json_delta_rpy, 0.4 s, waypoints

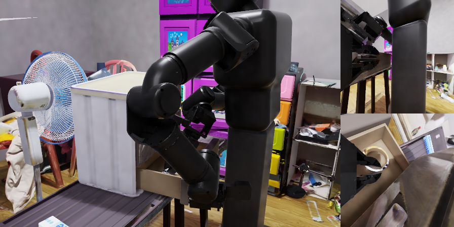R 200 210 47, 31 48 -82, 84 -54 0, 18. L 63 139 80, 33 -94 -1, 0 1 -100, 12. Camera -286 998 540, 50 -82 -29, -85 -52 0

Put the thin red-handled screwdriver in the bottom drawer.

{"right": {"position": {"x": -1.3, "y": -0.6, "z": 5.1}, "rotation": {"roll": 0.1, "pitch": 0.0, "yaw": 0.0}, "grip": 0.22}, "left": {"position": {"x": 0.1, "y": 0.0, "z": 0.1}, "rotation": {"roll": -0.3, "pitch": 0.2, "yaw": 0.1}, "grip": 0.00}}
